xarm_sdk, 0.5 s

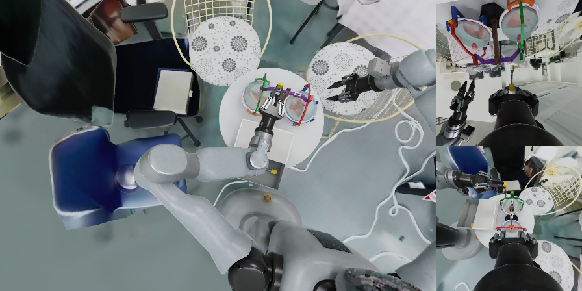R 603 -22 270, 1 41 -91, 100 -5 -1, 44. L 577 170 296, 99 -15 -7, 16 98 9, 19. Camera 221 327 1141, 12 2 -99, 20 -98 0
right.set_servo_cartesian([603.0, -22.3, 269.5, -179.1, -24.4, 86.7])
right.set_gripper_position(371)
left.set_servo_cartesian([576.8, 170.4, 295.7, 128.7, 83.5, 119.9])
left.set_gripper_position(162)

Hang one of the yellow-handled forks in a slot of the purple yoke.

right.set_servo_cartesian([603.0, -22.3, 269.6, -179.2, -24.4, 86.7])
right.set_gripper_position(378)
left.set_servo_cartesian([602.1, 160.8, 297.3, 111.6, 88.8, 107.6])
left.set_gripper_position(0)
